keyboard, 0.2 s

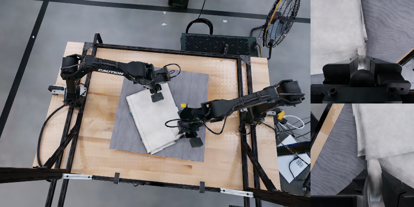R 131 914 151, -48 81 -35, -29 23 93, 12. L 22 912 403, 32 92 24, -29 -14 95, 12. Camera 1022, 1 95 32, 100 -1 0

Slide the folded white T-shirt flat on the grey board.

R> a4 s1 e2 x12 L> d6 f1 w3 e2 x12
